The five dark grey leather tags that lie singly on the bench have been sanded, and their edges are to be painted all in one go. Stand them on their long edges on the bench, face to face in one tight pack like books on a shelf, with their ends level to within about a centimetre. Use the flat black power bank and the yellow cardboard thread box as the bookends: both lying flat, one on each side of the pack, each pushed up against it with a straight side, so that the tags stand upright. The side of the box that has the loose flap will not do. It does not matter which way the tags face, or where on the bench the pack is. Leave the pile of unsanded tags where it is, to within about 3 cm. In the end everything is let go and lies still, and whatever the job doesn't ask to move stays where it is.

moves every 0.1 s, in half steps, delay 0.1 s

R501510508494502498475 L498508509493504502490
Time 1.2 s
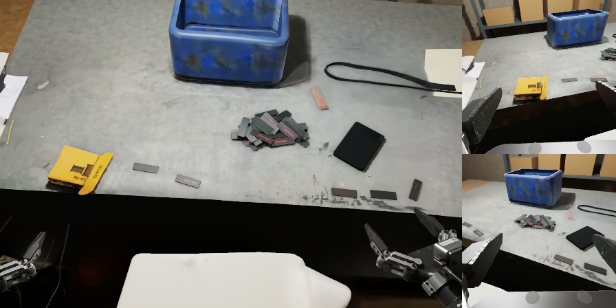C556 R581652327465527590593501536101e606663172 L420654319518527595598499482101e421664162

R502520515488504495475 L495516517487506502490
R498534530484506494482e559476533 L488528538483510504492e402462541
R497546543483506493495e574470547 L485542551479512506500e380444554
R495542530486502495500 L485540538483508507500
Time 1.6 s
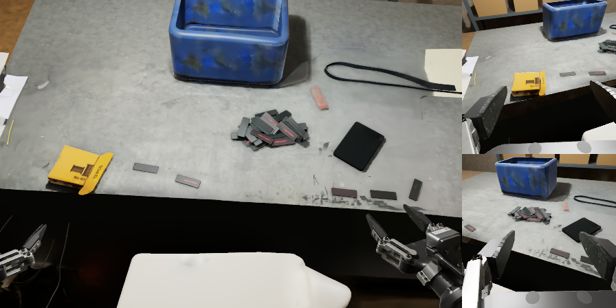C556 R582657332470536588595501531076e612661176 L419658324522535591597499477091e411660167

R498542533489502498500 L487538539486506504500
R501550541487506497500e551478551 L487546548485508502500e418444556
R500556548486506495500e562470563 L481548558485510505500e403424567
R498540530490502496500 L485540535488506505500
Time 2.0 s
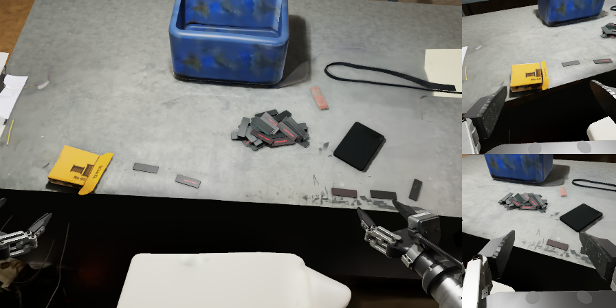C556 R582667339475545585596502528076e622658186 L417666333526545585596499471091e394651178

R500540530490502496500 L485540535488506505500
R502550540486504495500e542478564 L486546546485508505500e433424569
R500554545484506497500e549470575 L479548554485510505500e426400584
R503556545484506494500 L476554551482510508500
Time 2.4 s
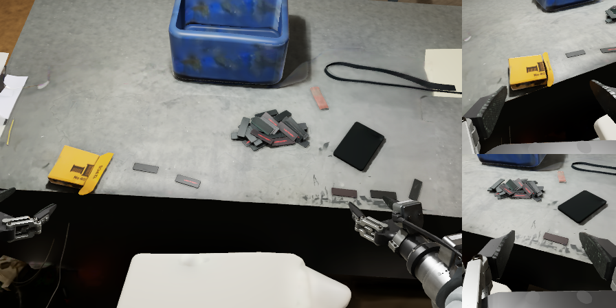C556 R582678347479555581597502524076e630654199 L414675343530554579594499465091e381637192

R500558545481508494500 L476556551479512508500
R501542538486506495500e531472573 L481538542485510508500e475458579
R501540538486506495500e533460580 L476536545484510510500e494498580
R503550542480510496500 L482542548481516510500
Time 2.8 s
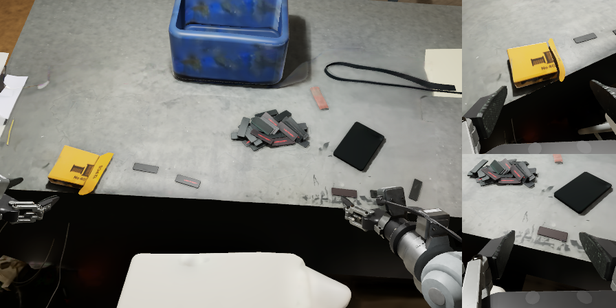C556 R582687354484563576598501520076e635651212 L412684351532564569591500458091e374628207

R503532532487506497500 L488524540490508505500
R502524528489506498500e512474559 L488516538492508503500
R504532525484510497500e511468566 L491526532488514505500e508504566
R506524527488508495500 L491520532490510505500e505496561
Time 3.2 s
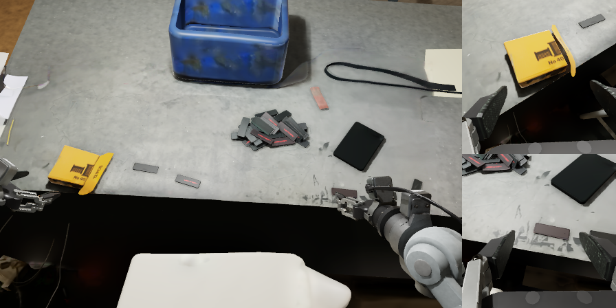C556 R583695360489572569599502513076e638646225 L410690357535572560586500450091e376633220

R501518523490508496500 L487516526492512506500
R500520518489510498500e500484548 L494516522492514506500
R500516516490508499500e500482545 L494514522493512505500
R504508514493506499500 L497508516496510502500
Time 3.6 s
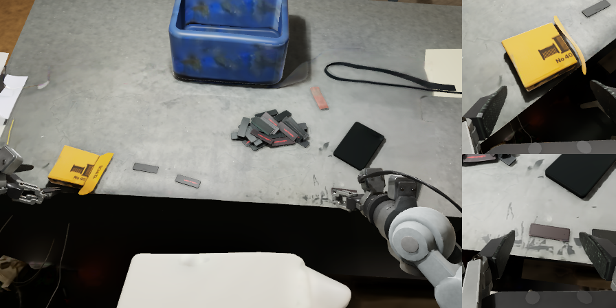C556 R583699363495578563600501507076e638643236 L408694362537577552581500442091e378633230

R505508512493508499500 L497508513496510502500
R501510511493512499500e492498533 L495510512495514503500e505484537
R499510510493514499500 L497510513497516503500e507482541
R498506509496508499500 L492508512497510503500
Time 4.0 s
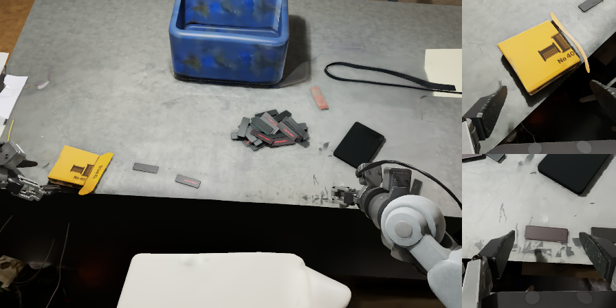C556 R584702365500581558600501499076e636643242 L408696364540579546575500434091e379632237

R496506507496508502500e497490524 L496508507496510502500
R502506507494514500500e499482528 L499504507497516503500
R505500507497508497500 L498502506499510501500
R499498504 L496500504
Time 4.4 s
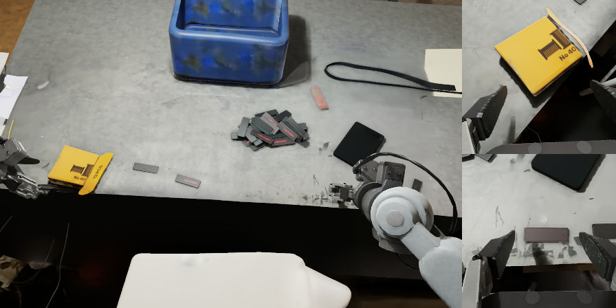C556 R584703366504583555600501492076e635642246 L408697365543581541569500428091e381631243

hold
hold
L504502501
L504502501
hold
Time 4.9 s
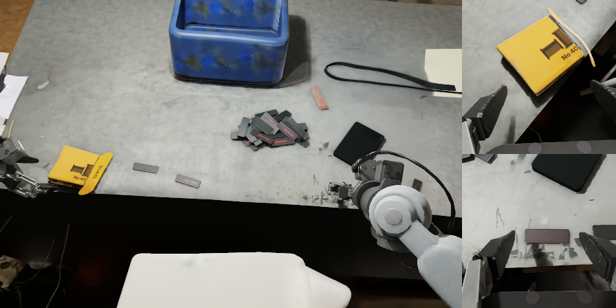C556 R584703367504583555600500492076e635641247 L408697365543581540569499428091e381630244

hold
hold
R502512504 L502512504
R503526505501502501500 L503526508500502500500
R502534504 L505538512
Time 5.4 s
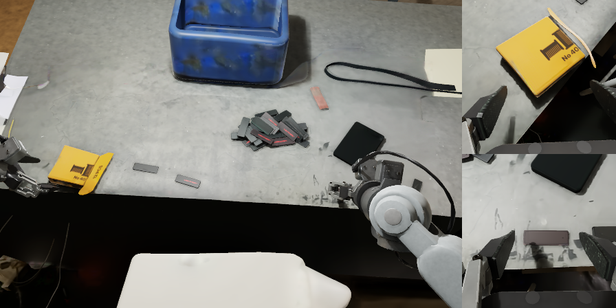C556 R584704368504583556600500492076e635641247 L408698366543581540568500427091e382631245

R499536499e506482511 L507544514499502501500
R499528499e508472515 L511538515
R503520500 L515530516
R500514500 L517514517
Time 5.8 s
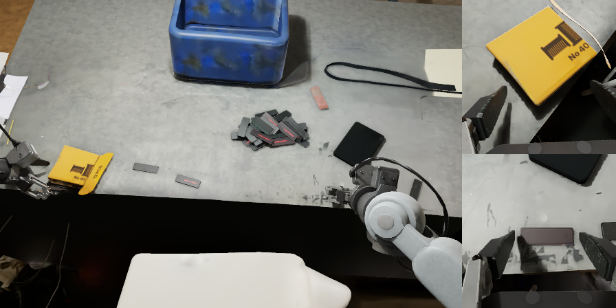C556 R584710368504583556600501491076e636639248 L410706369544581539567499426091e385634249

R499512499 L518506519
R497512497e502484510 L511502518
R497514497e504482511 L505500515
R500514494 L507500525500494500500
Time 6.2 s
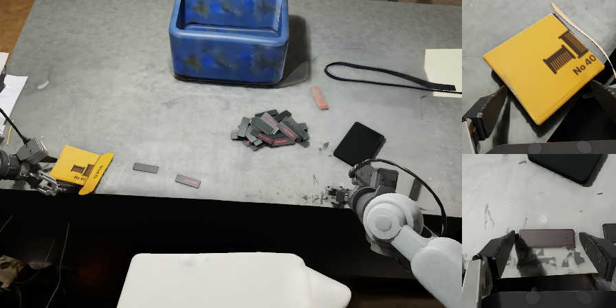C556 R585710369504582557600501491076e636638249 L413707372544581539567500426091e387635252

R498514493 L514500536500492500500
R499514492 L530500551500492500500
R499514492e503484508 L536498559500490500500
R499514492e504482511 L547498558501488499500
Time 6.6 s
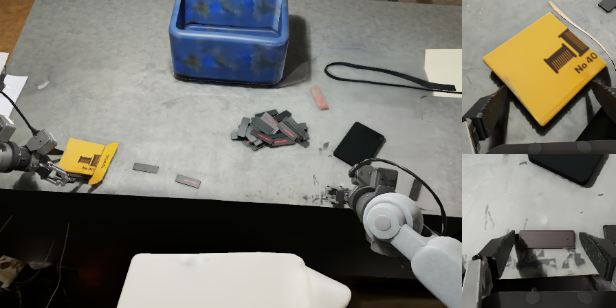C556 R584710369504582557600501491076e637636250 L418707382541581542572499430091e392636259

R499514492 L551498554500488500500
R499514492 L534498530500492500500
R499514492 L541494529503494500500
R499514492 L547498531500490500500
